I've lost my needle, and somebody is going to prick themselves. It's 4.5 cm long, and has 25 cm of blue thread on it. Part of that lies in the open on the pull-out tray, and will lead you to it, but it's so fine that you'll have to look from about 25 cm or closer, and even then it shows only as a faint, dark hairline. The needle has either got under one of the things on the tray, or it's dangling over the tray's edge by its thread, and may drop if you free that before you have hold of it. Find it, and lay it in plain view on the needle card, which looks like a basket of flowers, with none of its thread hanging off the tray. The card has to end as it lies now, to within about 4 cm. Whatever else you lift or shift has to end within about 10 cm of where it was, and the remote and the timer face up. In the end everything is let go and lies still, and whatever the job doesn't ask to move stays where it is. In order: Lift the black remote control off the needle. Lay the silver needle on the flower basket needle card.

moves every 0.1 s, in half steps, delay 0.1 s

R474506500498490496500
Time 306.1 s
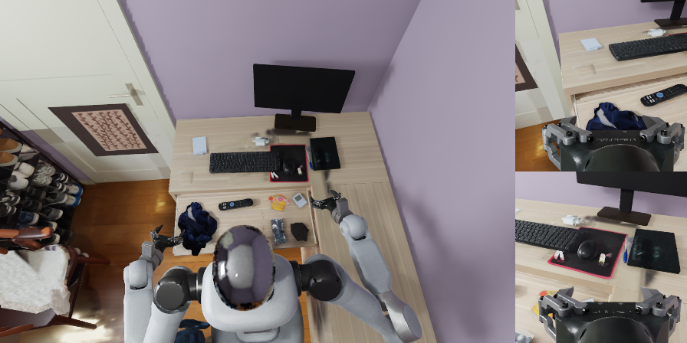C562 R570817392474558577595500532102e614771248 L400816350515559580598502480102e409768202

R450514501497482492500
R422520503497472488490e561444575
R404524503495466486490e572426604
R404528501492464483487
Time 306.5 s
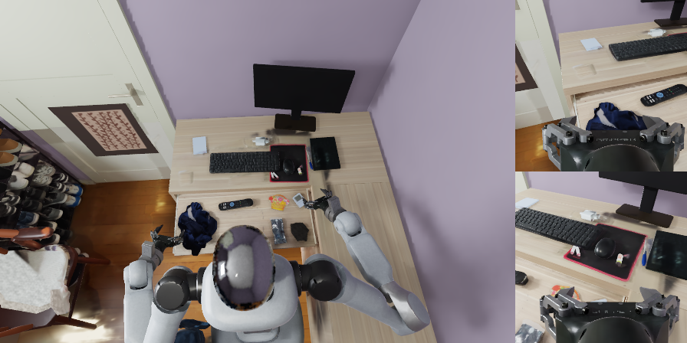C562 R557820393466561571589496546098e620766258 L400816350515559580598502480102e409768202

R406528501492464483492
R406526505494464482489e514494611
R404522507497464484492e496520603
R406524507495464484489
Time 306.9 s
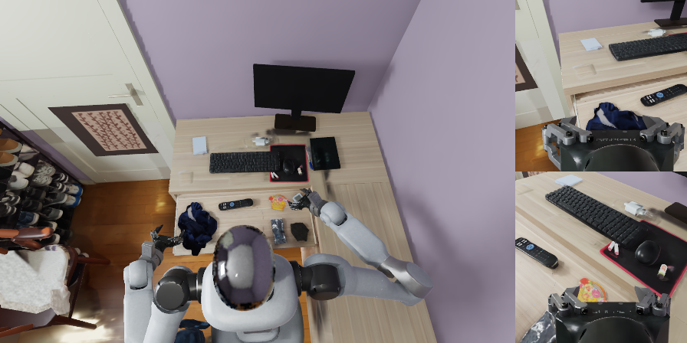C562 R537826392457570557573489568084e626761280 L400816350515559580598502480102e409768202

R400522509495466486493
R403520511497466484490e490456652
R406524509496464482493e481438658
R405526511494462482490e461438664
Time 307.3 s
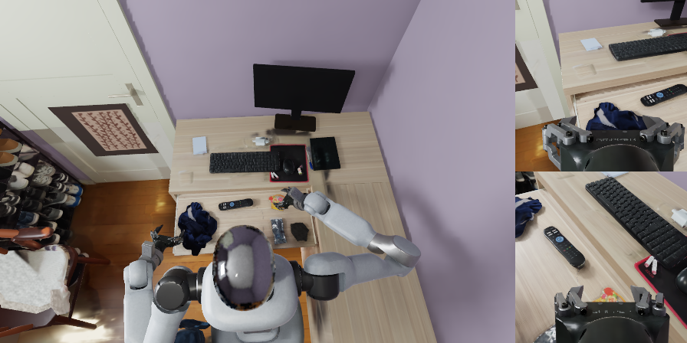C562 R517831392452576543553486584073e623760305 L400816350515559580598502480102e409768202

R401526511494462480493e441442660
R407524515498464480495
R409526511496464482500
R411530510495466484500
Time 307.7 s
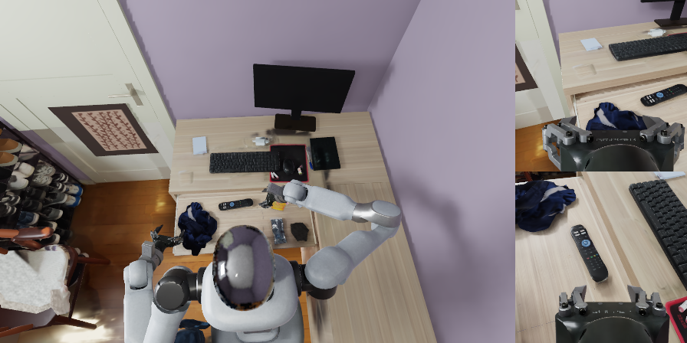C562 R496836392452584526526486595065e611750335 L400816350515559580598502480102e409768202

R411534514497466484500
R415544512496466482500e383468597
R417552512497466484500e372464588
R433558514497474486500
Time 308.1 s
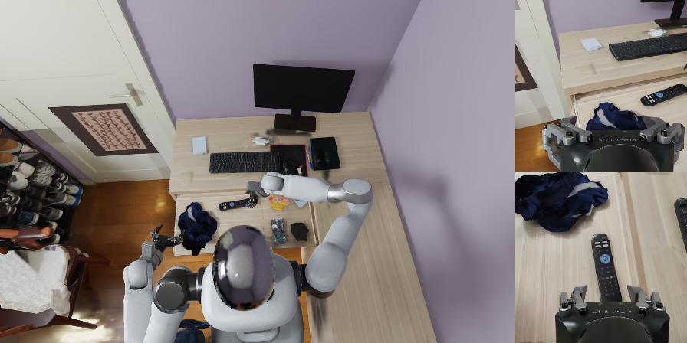C562 R474845392457590508495489599065e587746356 L400816350515559580598502480102e409768202

R447564515499482488500
R461556512499492494500
R472546505e449508515
R490526505e473496509
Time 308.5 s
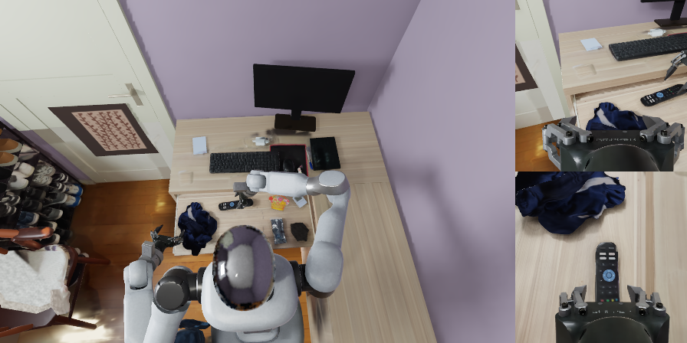C562 R466855393461592504487490599065e572746363 L400816350515559580598502480102e409768202

R501508506
R501498508
R501500506
R500500504
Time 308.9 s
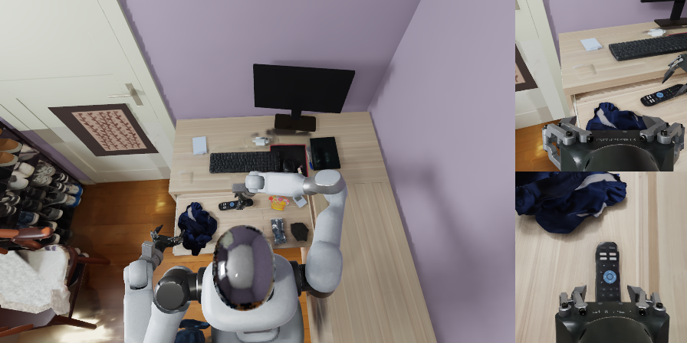C562 R465857393461592504487491599065e569745364 L400816350515559580598502480102e409768202

hold
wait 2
R504504504
R509506507
R509506507
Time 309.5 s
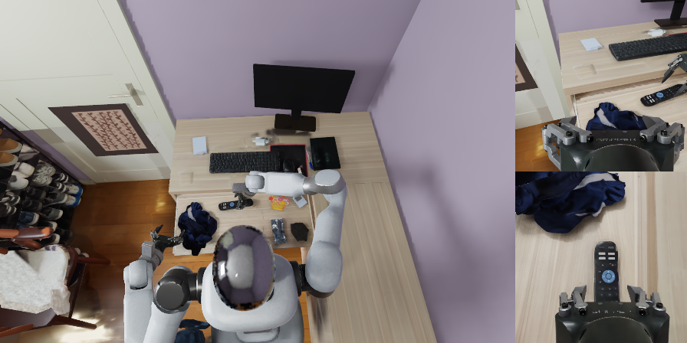C562 R465857394461592504487490599065e569745364 L400816350515559580598502480102e409768202

R506510503e489484507
R504514502e485484507
R504512504502498498500
R502512502
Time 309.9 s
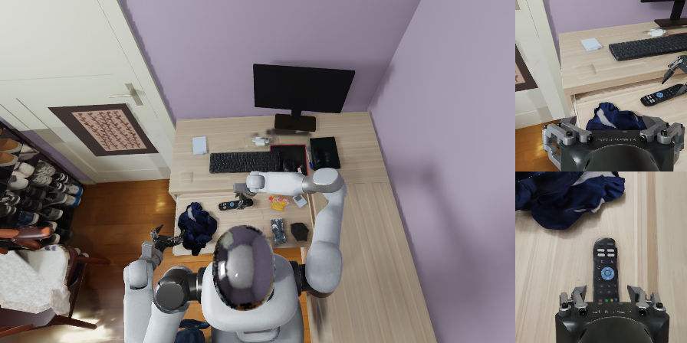C562 R466859395461592504487490599065e568743365 L400816350515559580598502480102e409768202

R502514500
R502514498
R500516498e486496503
R500516500e484496505
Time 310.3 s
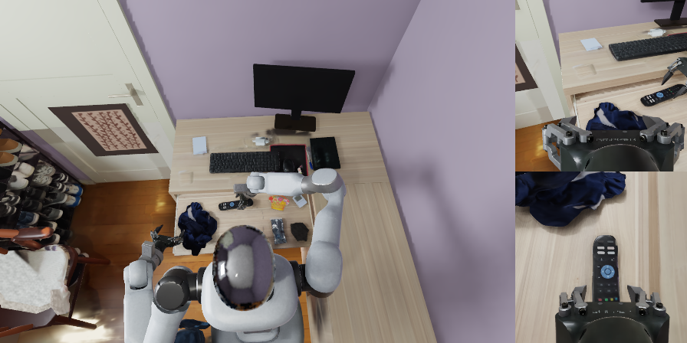C562 R466861395461592504487490599065e567744365 L400816350515559580598502480102e409768202

R502512502
R502512502
R500514498
R502514496
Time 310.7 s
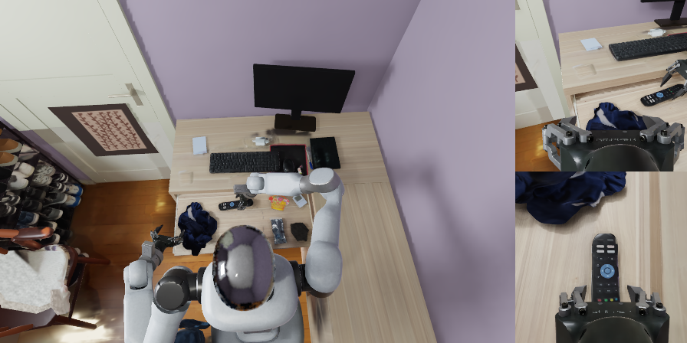C562 R466864395461592504487490599065e565744366 L400816350515559580598502480102e409768202

R502514498
R500516500
R500514498
R500514496
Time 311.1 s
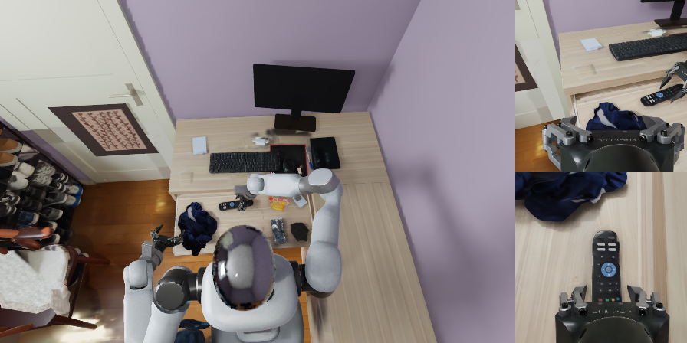C562 R466866395461592504487490599065e564745366 L400816350515559580598502480102e409768202

R500516498
R502516498e490502501
R500500500
R500500500
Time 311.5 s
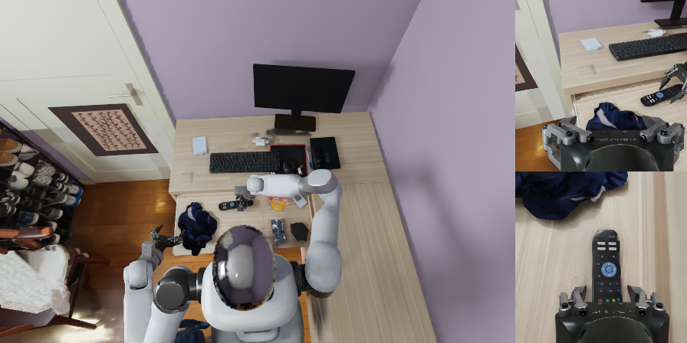C562 R466867395461592504487490599065e564746366 L400816350515559580598502480102e409768202

hold
hold
hold
R500500500500500500474
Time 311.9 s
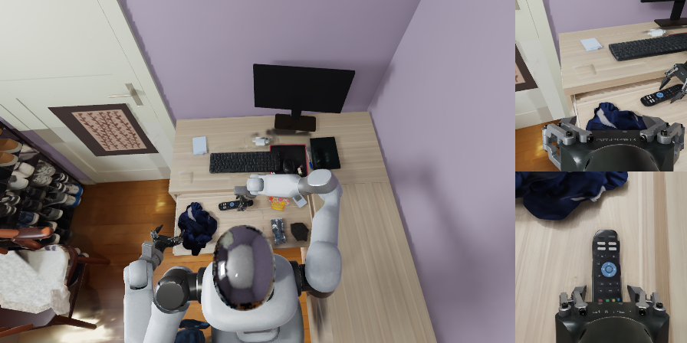C562 R466867395461592504487490599065e564746366 L400816350515559580598502480102e409768202

R500498500500500500474
R500498500500500500468
R500496500500500500478
R501478492500500500478
